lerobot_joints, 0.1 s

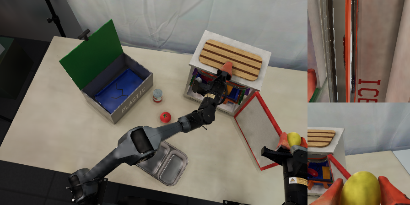R joints -7 32 -43 9 34 -9, 217 -327 358, 94 -16 -29, -16 -99 2, 41. L joints -55 140 -117 -67 -36 -31, 502 -163 229, 94 -33 -2, 3 1 100, 93. Camera -19 33 970, 42 7 -90, 17 -99 0
{"right_j1.pos": -7.2, "right_j2.pos": 31.7, "right_j3.pos": -43.2, "right_j4.pos": 9.0, "right_j5.pos": 34.4, "right_j6.pos": -9.4, "right_grip.pos": 42, "left_j1.pos": -54.7, "left_j2.pos": 140.3, "left_j3.pos": -116.8, "left_j4.pos": -67.0, "left_j5.pos": -36.4, "left_j6.pos": -30.9, "left_grip.pos": 94}

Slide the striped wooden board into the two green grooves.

{"right_j1.pos": -7.2, "right_j2.pos": 31.7, "right_j3.pos": -43.2, "right_j4.pos": 9.0, "right_j5.pos": 34.4, "right_j6.pos": -9.4, "right_grip.pos": 37, "left_j1.pos": -54.6, "left_j2.pos": 141.0, "left_j3.pos": -116.3, "left_j4.pos": -65.2, "left_j5.pos": -36.5, "left_j6.pos": -33.1, "left_grip.pos": 95}
